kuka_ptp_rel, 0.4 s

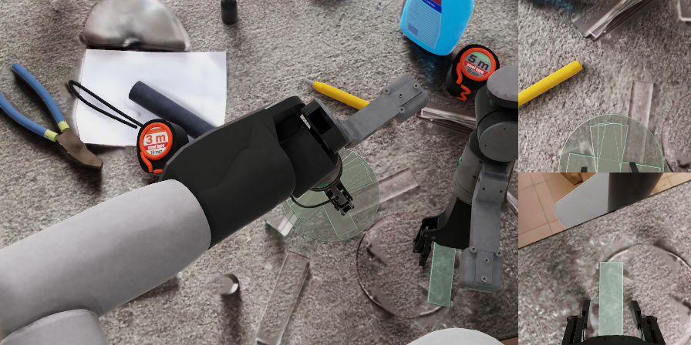R joints 34 78 -65 -115 -2 -19 74, 189 -239 15, -33 26 -91, 63 78 0, 50. L joints -89 -4 115 -79 -94 53 0, 350 -148 28, 3 -20 -98, -99 -14 0, 52. Camera 126 80 1050, 27 -14 -95, -47 -88 0

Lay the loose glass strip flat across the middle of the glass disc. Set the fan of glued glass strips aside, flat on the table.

R: PTP_REL {A1 0.01, A2 -0.01, A3 -0.05, A4 0.02, A5 -0.15, A6 -0.04, A7 -0.06}
R: GRIP(15.2)
L: PTP_REL {A1 -0.08, A2 -0.05, A3 0.09, A4 0.12, A5 0.70, A6 -0.07, A7 -0.89}
L: GRIP(15.3)
